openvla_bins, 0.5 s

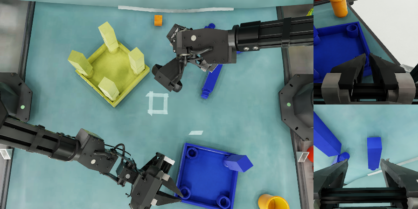R 122 -161 645, 29 -17 94, -76 -64 12, 55. L 52 237 567, 81 51 29, -47 86 -19, 5. Camera 668, 1 -21 -98

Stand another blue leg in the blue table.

125 117 135 130 130 123 214 128 128 128 128 128 128 18
